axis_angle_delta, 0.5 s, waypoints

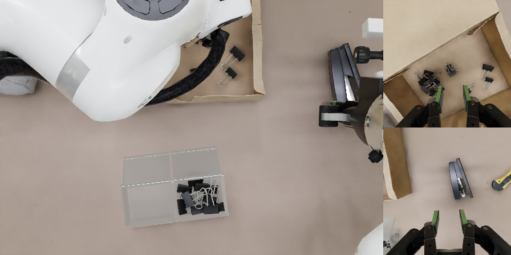R 408 -245 129, 17 0 -99, -1 -100 0, 36. L 532 -5 88, 11 -7 -99, -42 -91 2, 39. Camera 362 -8 805, 3 -1 -100, 0 -100 1

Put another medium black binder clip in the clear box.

right position: 3.3 -1.1 0.0; rotation: -0.39 0.73 0.56 0.3; gripper: 3.6
left position: -1.4 -6.9 -2.3; rotation: -0.08 0.02 -1.00 44.2; gripper: 3.9
